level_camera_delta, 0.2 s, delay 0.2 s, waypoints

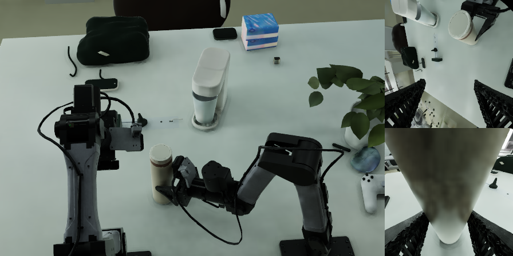R -79 1035 717, -89 22 39, 40 2 91, 64. L -200 825 683, 11 84 54, 6 53 -84, 94. Camera 1123, 0 75 67, 100 0 0

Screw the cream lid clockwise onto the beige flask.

R514502520504513497459 L501494503502502499500
